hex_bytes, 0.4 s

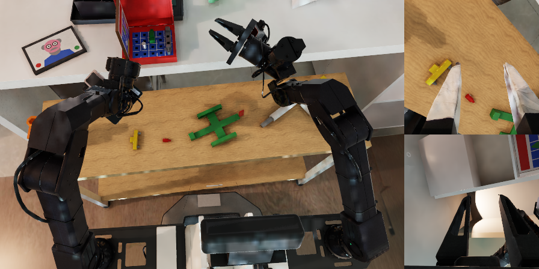R 39 546 513, -85 -25 47, -39 89 -24, 31. L -225 731 400, -16 87 47, 65 -26 72, 42. Camera 705, 0 93 38, 100 0 0

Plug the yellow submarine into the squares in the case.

800800800800800800AE878D6AE9258B157F59894E
